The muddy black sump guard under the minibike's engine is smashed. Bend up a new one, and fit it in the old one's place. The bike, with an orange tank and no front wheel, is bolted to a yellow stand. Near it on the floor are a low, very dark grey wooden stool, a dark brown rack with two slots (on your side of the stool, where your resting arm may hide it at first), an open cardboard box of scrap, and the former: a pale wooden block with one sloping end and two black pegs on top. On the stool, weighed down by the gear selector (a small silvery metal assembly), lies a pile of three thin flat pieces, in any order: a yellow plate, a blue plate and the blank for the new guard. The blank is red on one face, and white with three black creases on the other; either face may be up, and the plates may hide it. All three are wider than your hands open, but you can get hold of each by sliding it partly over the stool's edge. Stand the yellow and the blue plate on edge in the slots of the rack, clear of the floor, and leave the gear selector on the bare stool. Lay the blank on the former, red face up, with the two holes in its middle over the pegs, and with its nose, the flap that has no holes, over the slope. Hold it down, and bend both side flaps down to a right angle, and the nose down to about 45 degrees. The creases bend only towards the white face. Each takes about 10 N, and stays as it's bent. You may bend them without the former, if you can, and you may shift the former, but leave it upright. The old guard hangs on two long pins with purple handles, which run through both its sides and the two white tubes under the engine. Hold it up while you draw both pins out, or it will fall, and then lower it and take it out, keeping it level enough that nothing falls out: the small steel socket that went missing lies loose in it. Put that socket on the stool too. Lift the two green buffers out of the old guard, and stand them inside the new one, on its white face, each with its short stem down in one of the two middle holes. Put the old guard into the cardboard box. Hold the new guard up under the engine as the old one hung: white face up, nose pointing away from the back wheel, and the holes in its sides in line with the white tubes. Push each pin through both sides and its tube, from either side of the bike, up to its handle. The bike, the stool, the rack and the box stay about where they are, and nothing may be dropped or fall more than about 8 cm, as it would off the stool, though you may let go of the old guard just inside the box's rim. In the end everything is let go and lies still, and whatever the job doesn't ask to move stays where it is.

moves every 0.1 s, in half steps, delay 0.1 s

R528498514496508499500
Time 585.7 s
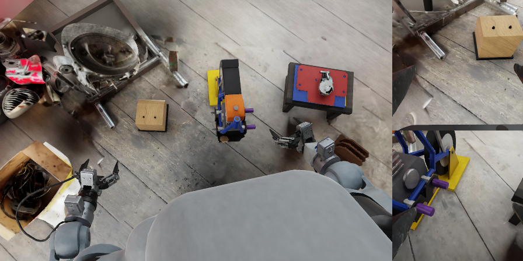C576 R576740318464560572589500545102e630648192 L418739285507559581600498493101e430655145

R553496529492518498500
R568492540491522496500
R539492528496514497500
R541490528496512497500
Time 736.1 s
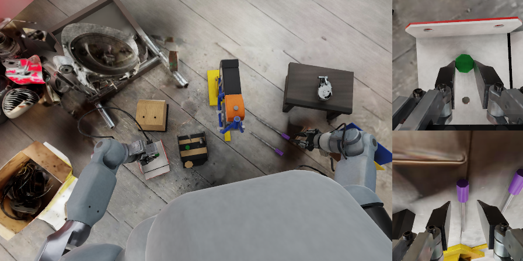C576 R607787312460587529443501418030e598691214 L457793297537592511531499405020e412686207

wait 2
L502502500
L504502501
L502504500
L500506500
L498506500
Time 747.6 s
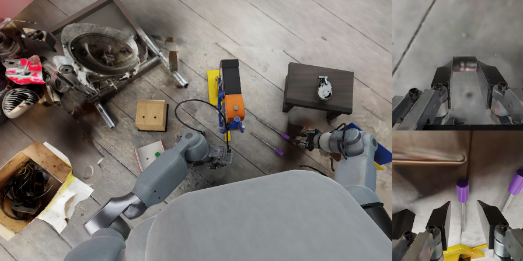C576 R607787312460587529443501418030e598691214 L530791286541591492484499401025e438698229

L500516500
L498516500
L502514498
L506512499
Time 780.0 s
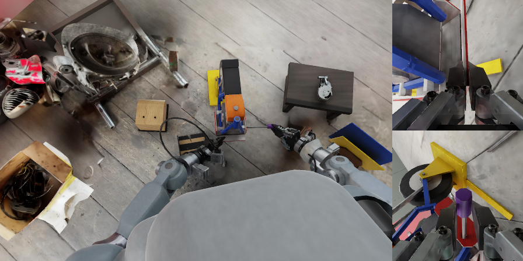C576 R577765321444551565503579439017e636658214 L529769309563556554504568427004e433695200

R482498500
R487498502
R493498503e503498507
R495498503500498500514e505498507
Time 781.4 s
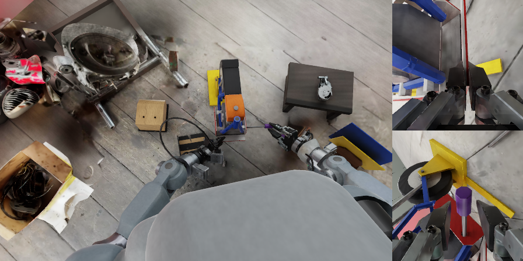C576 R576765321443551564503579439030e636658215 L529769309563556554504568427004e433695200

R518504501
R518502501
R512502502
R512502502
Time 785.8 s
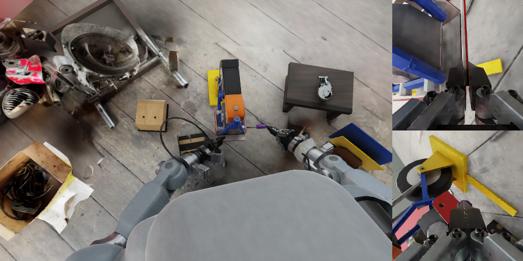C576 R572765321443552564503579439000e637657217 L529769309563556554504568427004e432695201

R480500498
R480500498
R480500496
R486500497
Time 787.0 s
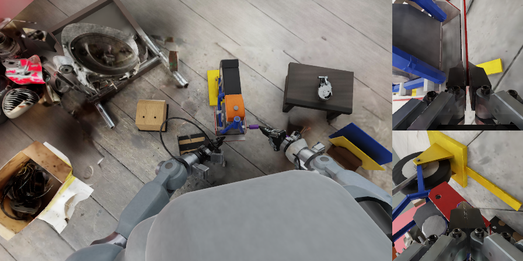C576 R565765321444552565503579439000e635660216 L529769309563556554504568427004e432695201

R482498497
R500500500500500500500
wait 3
R497500495 L502500498
R497498495 L503498496
R495498495
R493498495
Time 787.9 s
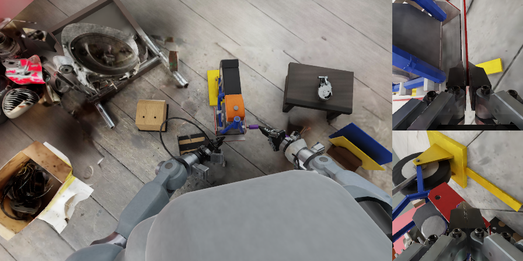C576 R564765321444552565503579439000e635660216 L529769309563556554504568427004e432695201

R493500497
R493502497
R489502496
R486500497
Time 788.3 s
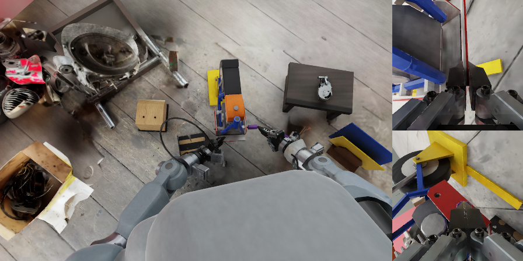C576 R563765321444552565503579439000e635661216 L529769309563556554504568427004e432695200

R486500499
R488500500
R492500500
R496500499
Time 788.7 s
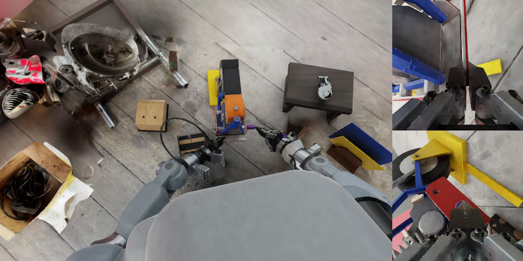C576 R561765321444552565503579439000e634661215 L529769309563556554504568427004e432695200

hold
R496500499
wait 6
R527504499495502503514
R557508499489506504506
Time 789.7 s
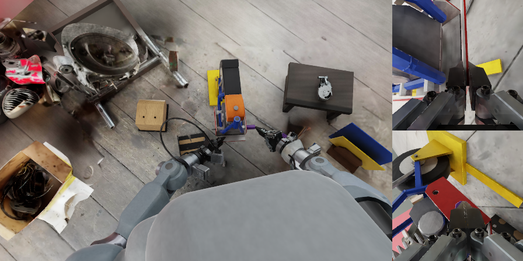C576 R561765320444552565503579439001e634661215 L529769309563556554504568427004e432695200

R567512501490506500500
R562520498482512500500
R556528493473518503500
R556528495471520502507e494500478
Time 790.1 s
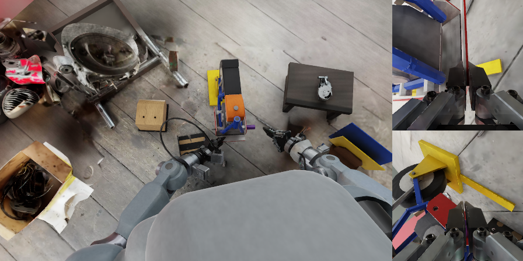C576 R571768320446557562495571430003e636658216 L529769309563556554504568427004e432695200

R554526496473520503507e483512470
R553522498473522505509
R556524497473520505505
R556526497471520504507e479520482
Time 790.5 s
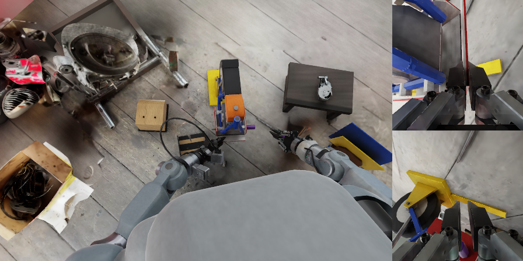C576 R580773318452568556482555418011e634660212 L529769309563556554504568427004e432695200

R556528497471520502505e458542465
R556522505475524505507
R558522505475524505500
R558524505473522505506e441558488
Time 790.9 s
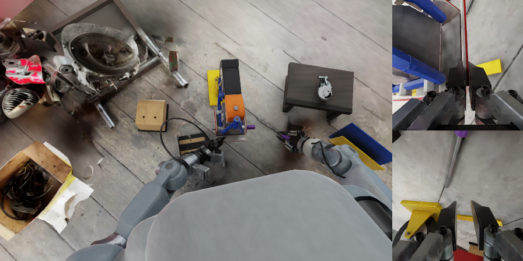C576 R588779315456577546470535411018e628666208 L529769309563556554504568427004e432695200

R556522505473522505500e445558501
R553520508475522503507
R548518505479520504505
R538514501483514503500e473532515
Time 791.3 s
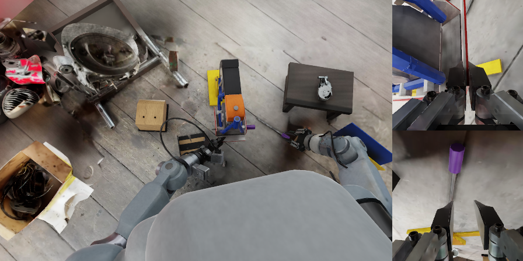C576 R597784315458583536457517411025e619676208 L529769309563556554504568427004e432695200

R526508501490510500500e464532505
R520506504494510501500
R522508502491510502500
R525510499489508502500e473526515
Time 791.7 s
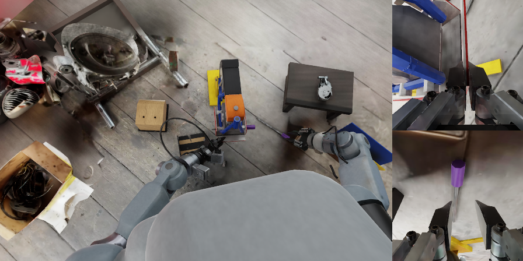C576 R600786314459585532451509413026e614681210 L529769309563556554504568427004e432695200

R524508501492506500500e463530513
R519504506493510503500
R520506502491510502500
R518506500494506501500e471522515
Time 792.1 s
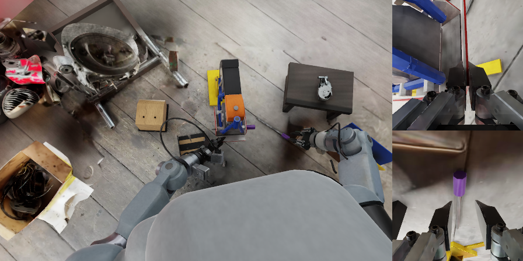C576 R603788314459587528448503415026e609685213 L529769309563556554504568427004e432695200

R514504501e472520509
R505498505
R508498502
R506500499
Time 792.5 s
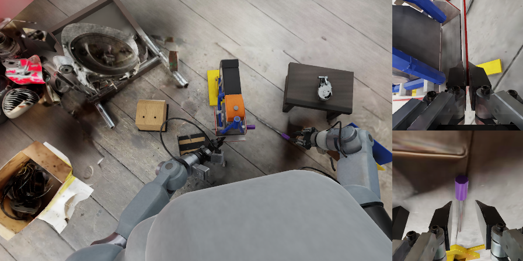C576 R604788314459587527447501415026e606687214 L529769309563556554504568427004e432695200

R506500499
R506500499
R506500499
R506502499
R504502499
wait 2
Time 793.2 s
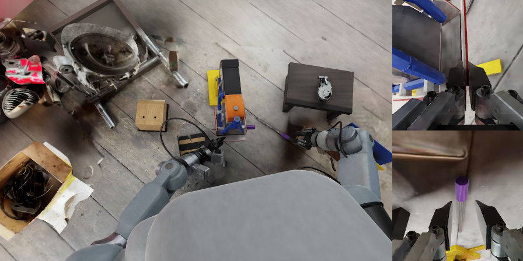C576 R605788314459587527446501416026e605687214 L529769309563556554504568427004e432695200

hold
R499514504500504500505
R497526506500508500505
R493530503498508500500e455528514
R492526500e448530514
R492512509
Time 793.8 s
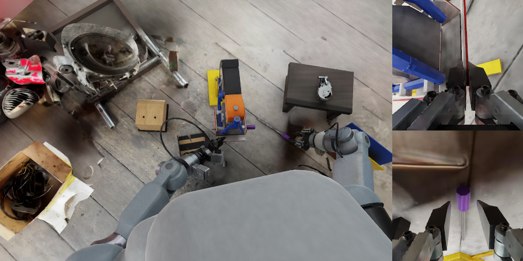C576 R605793314461588528443501418031e602690216 L529769309563556554504568427004e432695200

R497510507
R495512503500502500500
R491514502e480510508
R489516502e480512510
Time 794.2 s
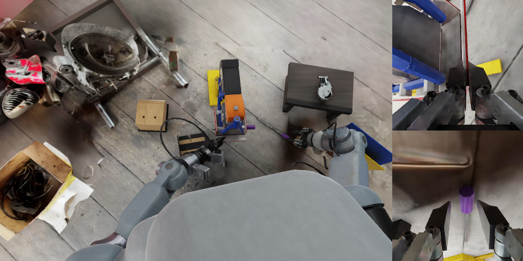C576 R604795315462588528442501418031e598692218 L529769309563556554504568427004e432695200

R491514504
R495510503
R496506501
R496502499
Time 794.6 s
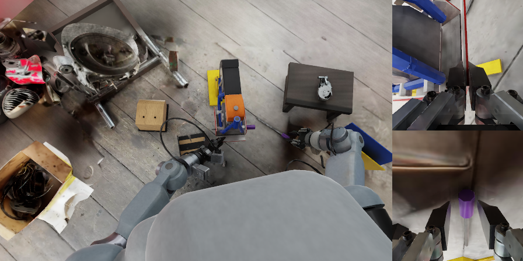C576 R603797316461588529442501419031e596693219 L529769309563556554504568427004e432695200

hold
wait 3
R496502497500500500469
R494502497500500500469
R496502497500500500480
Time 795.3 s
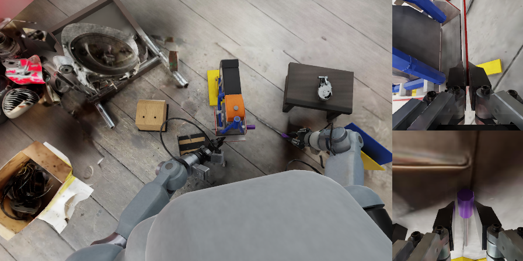C576 R603797316461588529442501419019e595693219 L529769309563556554504568427004e432695200

R499502496500500500484
R499502496500500500484
R499502496500500500484
R498472502504496499490
R497442507511492498490
R496440520521484496490
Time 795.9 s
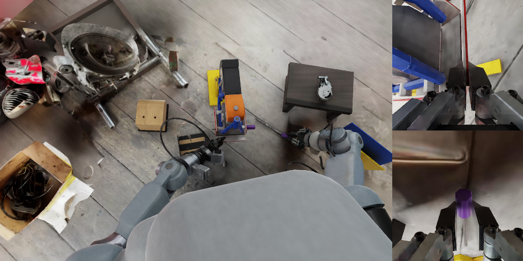C576 R602794316461587530443503418017e595693217 L529769309563556554504568427004e432695200

R495454526530480494490
R493466525530480492490
R493468525530478492490
R493470525530478492490
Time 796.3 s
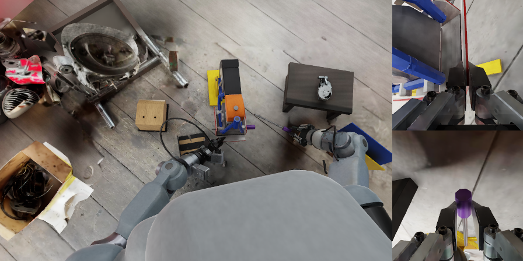C576 R600785322460582542456523413017e596691211 L529769309563556554504568427004e432695200

R493470523528478491490
R493470525528478491490
R493468527530478492490
R493470525530478492490
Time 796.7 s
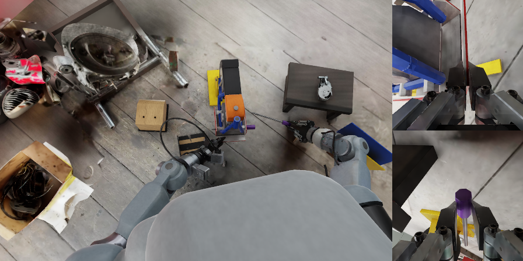C576 R598778328457574552472544415017e598689209 L529769309563556554504568427004e432695200

R495472524528478491490e550474495
R495474524528478493490e563468500
R493476517528476491490
R491480517528478491490
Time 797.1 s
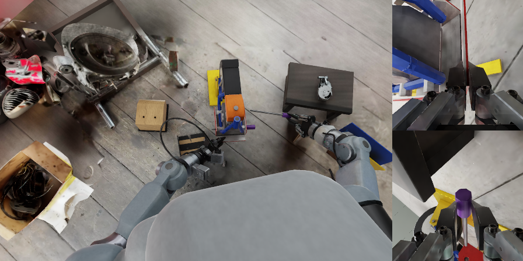C576 R597771334452563561488564424017e606685209 L529769309563556554504568427004e432695200

R491474523528478493490e579454522
R488476520524480492490e586448527
R478488508520480492490
R480500498509488498490
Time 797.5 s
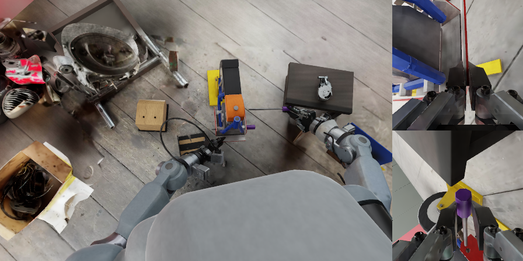C576 R594765339446553565502578438017e617678212 L529769309563556554504568427004e432695200

R496502499e513492507
R503498505
R501498504
R501498504
